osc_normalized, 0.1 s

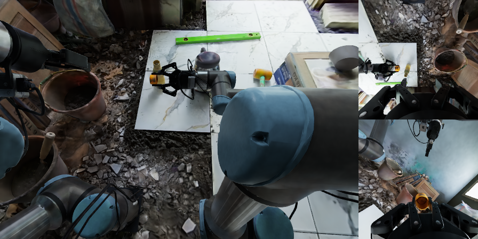R 496 136 247, 1 100 -2, 70 1 71, 41. L 371 314 439, 51 -3 -86, 1 100 -3, 88. Camera 79 -2 752, 42 5 -90, 5 -100 -3

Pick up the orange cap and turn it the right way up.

[0.036, -0.105, 0.093, 0.104, -0.061, -0.083, 1.00, 0.000, 0.000, 0.000, 0.000, 0.000, 0.000, -1.00]
